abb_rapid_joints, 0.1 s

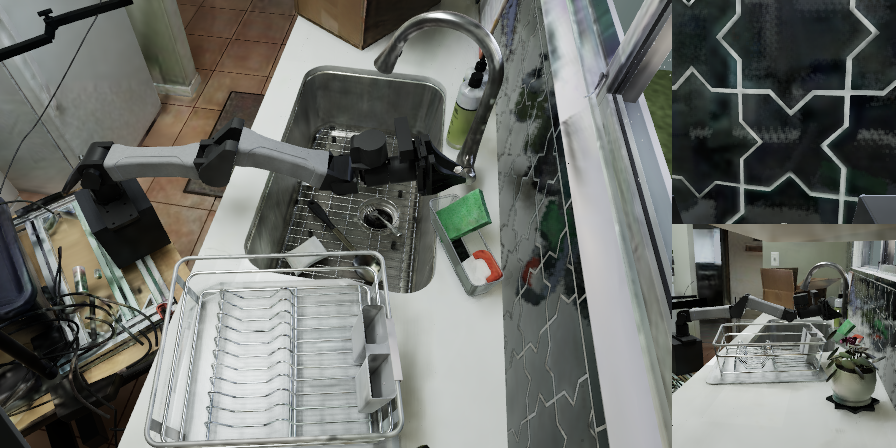R joints -39 175 156 28 -6 1, 621 -475 371, 83 -53 17, -54 -84 1, 30. Camera 36 -862 1093, 34 48 -81, 82 -57 0
MoveAbsJ [-38.8,174.6,156.0,28.3,-6.2,0.9], vmax, fine, tool0;
g_MoveTo 29.9;

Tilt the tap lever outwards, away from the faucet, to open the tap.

MoveAbsJ [-38.7,174.5,155.9,27.9,-6.2,1.0], vmax, fine, tool0;
g_MoveTo 29.6;
